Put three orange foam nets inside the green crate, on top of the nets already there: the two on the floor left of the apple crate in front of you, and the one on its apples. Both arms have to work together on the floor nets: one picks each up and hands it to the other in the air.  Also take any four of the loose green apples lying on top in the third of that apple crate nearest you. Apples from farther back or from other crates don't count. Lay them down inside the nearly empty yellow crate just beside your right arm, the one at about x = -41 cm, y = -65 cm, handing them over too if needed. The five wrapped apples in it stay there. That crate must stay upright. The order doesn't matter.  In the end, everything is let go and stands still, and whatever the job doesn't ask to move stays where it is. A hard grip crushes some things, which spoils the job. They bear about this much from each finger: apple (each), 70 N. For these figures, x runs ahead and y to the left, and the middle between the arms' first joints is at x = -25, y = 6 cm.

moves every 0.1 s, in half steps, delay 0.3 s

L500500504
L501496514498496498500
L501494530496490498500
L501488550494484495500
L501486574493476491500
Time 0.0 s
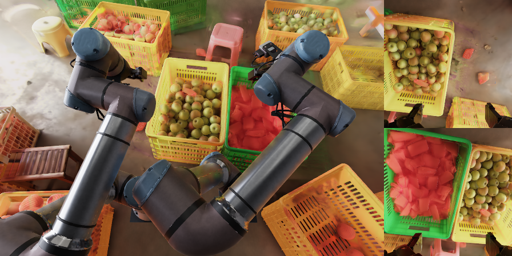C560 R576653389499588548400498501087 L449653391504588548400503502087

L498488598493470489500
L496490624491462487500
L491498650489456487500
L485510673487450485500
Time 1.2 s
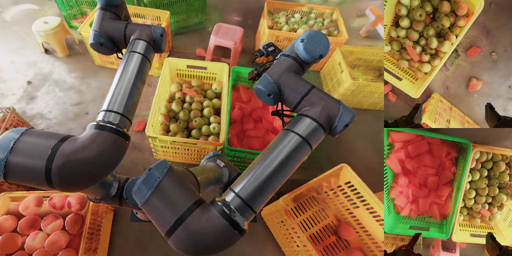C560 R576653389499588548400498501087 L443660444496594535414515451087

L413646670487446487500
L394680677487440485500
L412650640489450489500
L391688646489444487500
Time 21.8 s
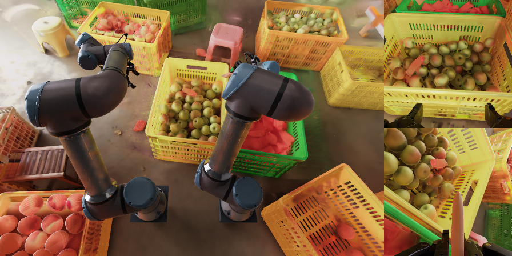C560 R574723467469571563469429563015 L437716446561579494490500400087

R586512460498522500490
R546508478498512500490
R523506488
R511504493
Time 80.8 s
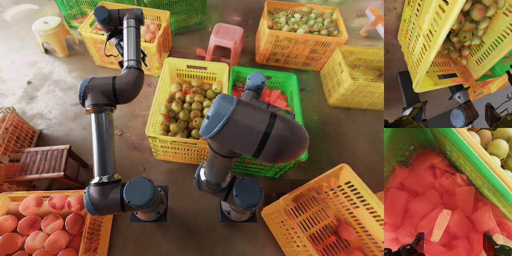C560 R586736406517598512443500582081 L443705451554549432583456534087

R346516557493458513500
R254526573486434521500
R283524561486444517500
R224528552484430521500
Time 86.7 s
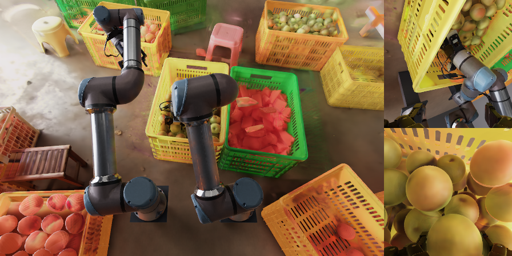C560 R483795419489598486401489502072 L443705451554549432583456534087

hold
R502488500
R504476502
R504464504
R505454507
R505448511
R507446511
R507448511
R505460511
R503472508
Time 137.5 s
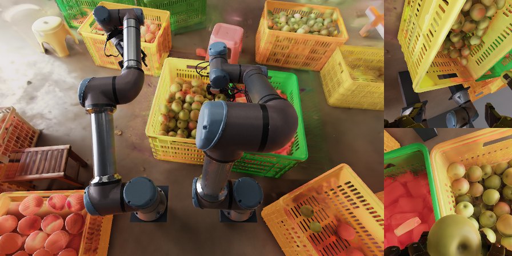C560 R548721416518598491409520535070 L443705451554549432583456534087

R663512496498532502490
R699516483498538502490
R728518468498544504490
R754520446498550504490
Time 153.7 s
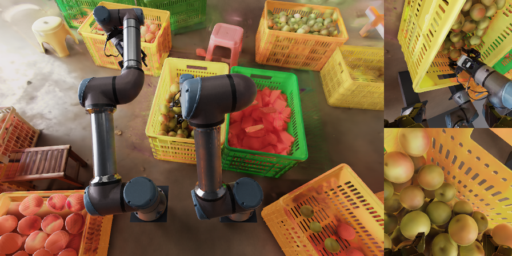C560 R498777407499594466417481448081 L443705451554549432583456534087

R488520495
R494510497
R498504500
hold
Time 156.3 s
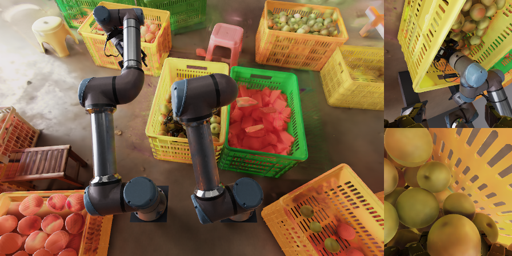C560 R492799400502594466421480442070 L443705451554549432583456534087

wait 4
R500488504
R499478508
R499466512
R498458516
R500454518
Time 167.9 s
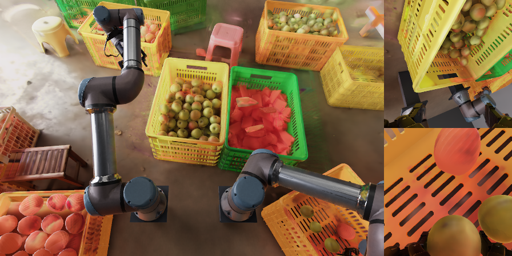C560 R696818232475597504532504594070 L443705451554549432583456534087

R502488502500500500515
R504476502
R508464501
R512454499
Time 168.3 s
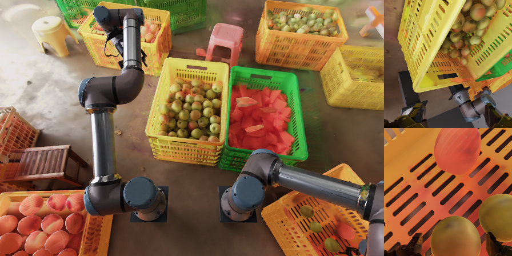C560 R696818232475597504533505594087 L443705451554549432583456534087

R512450497
R510460497
R510466497
R510472497
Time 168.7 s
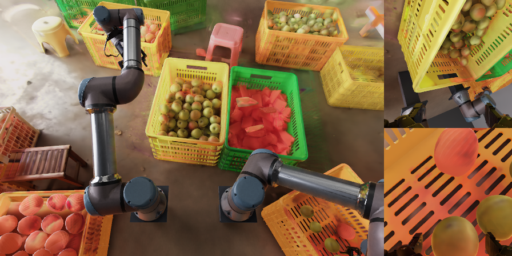C560 R697814232475597504533505594087 L443705451554549432583456534087

R508478497
R506484499
R504488498
R504492498
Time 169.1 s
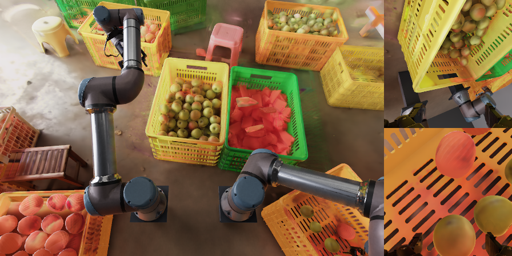C560 R698811232475597504533505594087 L443705451554549432583456534087

R504494498
R504494498
R504494498
R502496498
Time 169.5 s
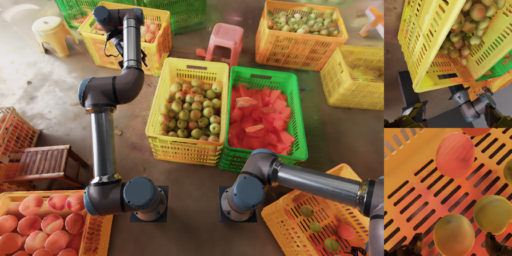C560 R698810232475597504533505594087 L443705451554549432583456534087

hold
hold
hold
R502482498
R513432491
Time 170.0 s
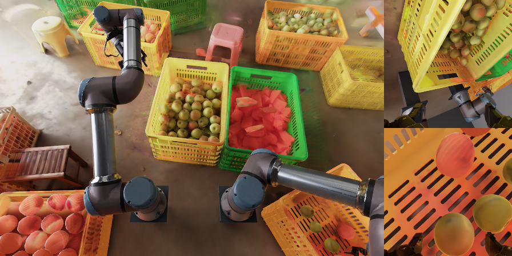C560 R698809232476597504533505594087 L443705451554549432583456534087

R521360486
R526280482
R521210486
R513258491
R500234500
R485232511
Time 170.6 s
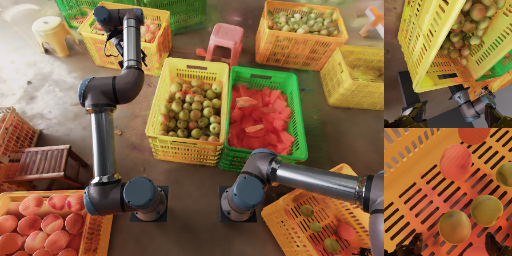C560 R701790230475597504533505594087 L443705451554549432583456534087

R483290510
R476298516
R476344516
R481390512
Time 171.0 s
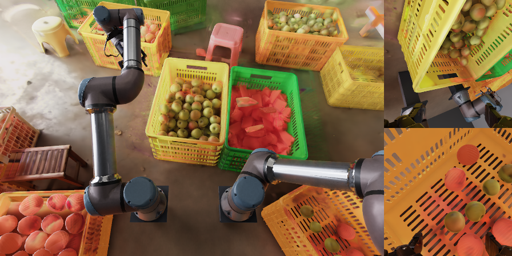C560 R701758230476597504533505594087 L443705451554549432583456534087

R487432509
R493464505
R496484502
R498494500
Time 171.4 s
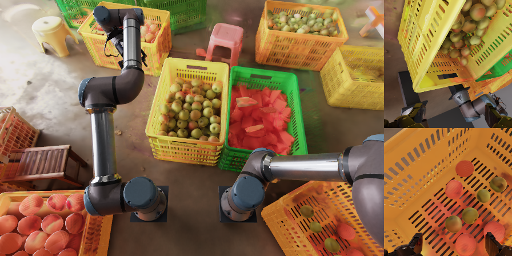C560 R699741232476597504533505594087 L443705451554549432583456534087

hold
R500506498
R502506498
R502506498
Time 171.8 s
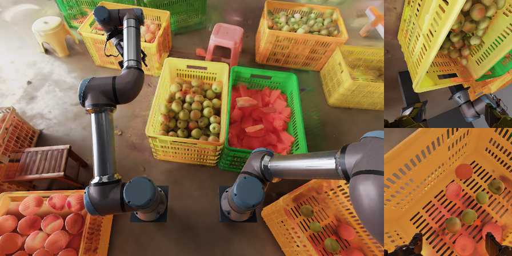C560 R698738232475597504533505594087 L443705451554549432583456534087

R502506498
R500506500
R500506500
hold
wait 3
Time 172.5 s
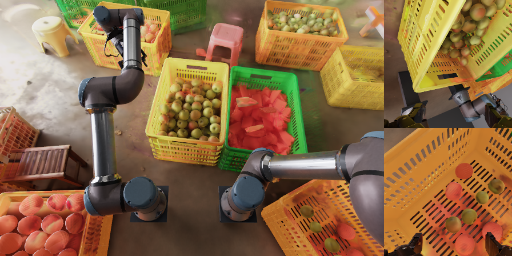C560 R698739232476597504533505594087 L443705451554549432583456534087

hold
hold
hold
hold
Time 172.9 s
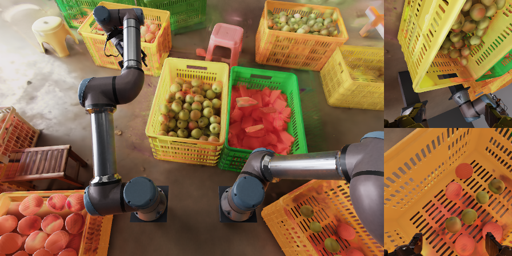C560 R698739232476597504533505594087 L443705451554549432583456534087

hold
hold
hold
hold
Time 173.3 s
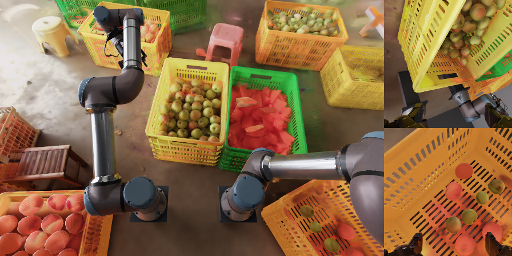C560 R698739232475597504533505594087 L443705451554549432583456534087

hold
hold
hold
hold
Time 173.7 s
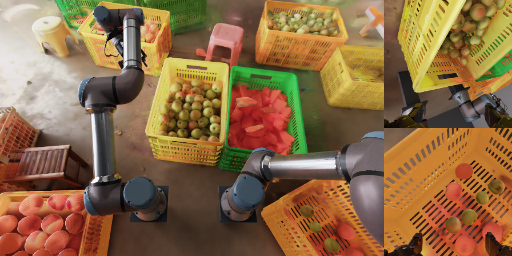C560 R698739232475597504533505594087 L443705451554549432583456534087

done
